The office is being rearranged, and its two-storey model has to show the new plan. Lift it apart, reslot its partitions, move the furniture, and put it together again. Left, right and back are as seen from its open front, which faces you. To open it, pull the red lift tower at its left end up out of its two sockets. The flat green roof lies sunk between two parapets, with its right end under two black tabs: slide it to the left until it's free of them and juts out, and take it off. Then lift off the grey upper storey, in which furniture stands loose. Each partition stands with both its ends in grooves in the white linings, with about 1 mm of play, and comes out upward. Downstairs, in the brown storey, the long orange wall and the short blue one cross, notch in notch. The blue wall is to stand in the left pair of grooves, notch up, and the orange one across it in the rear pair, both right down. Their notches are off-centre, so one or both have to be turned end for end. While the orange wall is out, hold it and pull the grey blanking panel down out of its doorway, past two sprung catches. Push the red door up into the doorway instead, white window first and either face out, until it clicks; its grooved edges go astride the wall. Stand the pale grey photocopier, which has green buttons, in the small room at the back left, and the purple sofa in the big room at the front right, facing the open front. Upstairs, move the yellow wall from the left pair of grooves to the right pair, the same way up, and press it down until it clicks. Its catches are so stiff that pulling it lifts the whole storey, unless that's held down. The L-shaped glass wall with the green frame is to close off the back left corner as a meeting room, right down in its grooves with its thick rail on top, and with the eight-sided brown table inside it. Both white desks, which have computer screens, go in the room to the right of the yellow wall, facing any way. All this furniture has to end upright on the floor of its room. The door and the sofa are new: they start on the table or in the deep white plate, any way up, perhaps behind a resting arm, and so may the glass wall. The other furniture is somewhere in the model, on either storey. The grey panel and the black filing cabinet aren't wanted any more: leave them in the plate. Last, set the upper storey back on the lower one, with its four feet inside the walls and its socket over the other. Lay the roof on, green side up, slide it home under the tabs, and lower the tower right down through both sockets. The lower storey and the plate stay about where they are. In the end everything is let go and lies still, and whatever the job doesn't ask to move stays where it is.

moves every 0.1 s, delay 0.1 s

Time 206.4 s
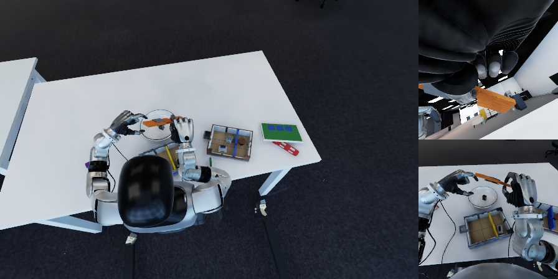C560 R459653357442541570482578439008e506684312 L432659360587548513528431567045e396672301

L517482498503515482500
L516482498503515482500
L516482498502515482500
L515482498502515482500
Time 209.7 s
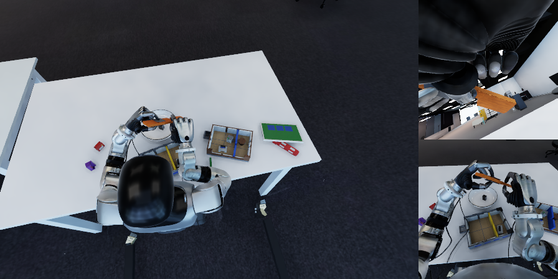C560 R460653357442541570482578440008e506684312 L449646353598519490521421557013e404675305

L499501501
L499501501
hold
hold
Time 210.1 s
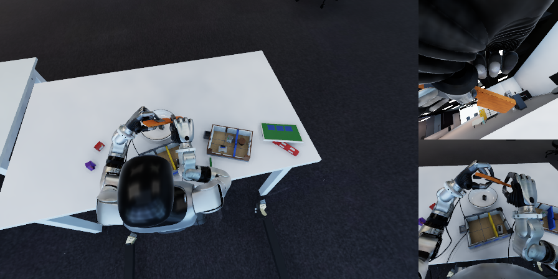C560 R460653357442541570482578439008e506684312 L449646353598519491521421557013e404675305

hold
R500500499500500499527
R500499499500500499527
R500499499501500500517
hold
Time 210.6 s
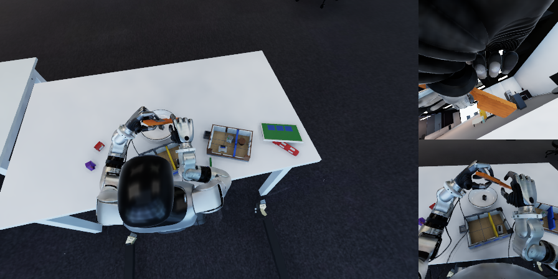C560 R459653357442542570483578439025e506684312 L448647353598520491521422558013e404675305

hold
hold
hold
R505500496
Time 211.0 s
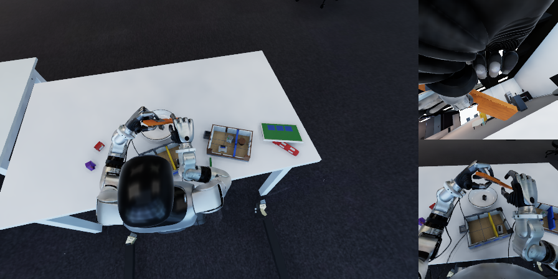C560 R460652357442541571482578440027e506684312 L448647353598520491522421558013e404675305

R509498493
R512496491
R511495492
R510496494505499497500
